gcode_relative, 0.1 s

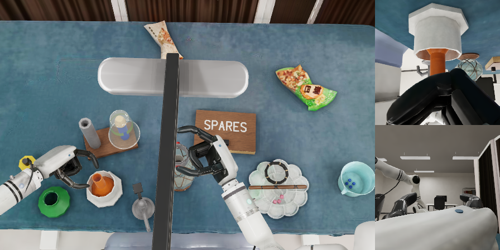R 352 0 317, -1 87 50, 100 1 1, 80, tips -1 83 135, -11 152 147, -18 70 92, -34 75 80, -51 77 69. L 359 238 110, -30 -81 -51, 93 -35 0, 48, tips 0 92 126, 16 134 147, 20 69 88, 37 74 78, 53 77 69. Camera 7 -18 1209, 42 0 -91, 0 -100 0

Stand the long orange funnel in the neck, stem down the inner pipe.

T1 G91 G1 X0.0 Y0.0 Z0.0 A0.0 B0.0 C0.0 S85.7
T2 G91 G1 X-0.9 Y-2.2 Z-1.4 A0.0 B0.0 C0.0 S44.8
